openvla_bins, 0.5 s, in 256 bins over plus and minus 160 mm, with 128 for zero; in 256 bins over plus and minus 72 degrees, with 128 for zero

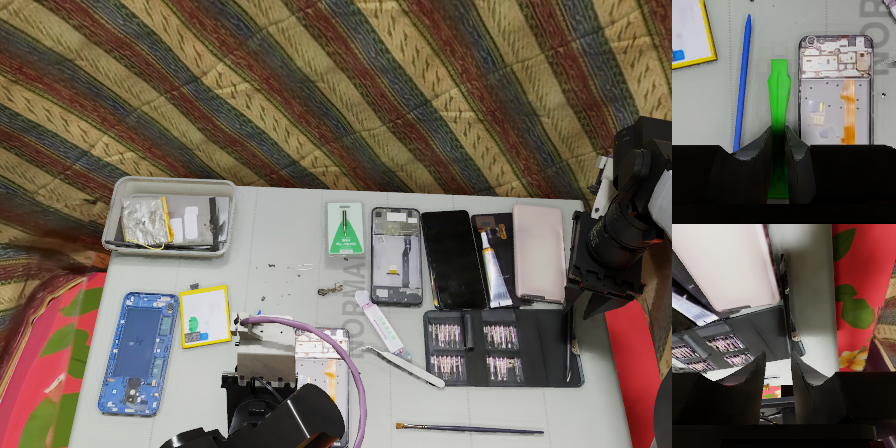R 305 101 769, -2 48 88, 95 27 -12, 24. L -78 209 746, 3 -33 94, 100 4 -2, 11. Camera 784, 1 -46 -89

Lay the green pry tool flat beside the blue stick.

126 131 134 127 127 128 70 128 128 128 128 128 128 0
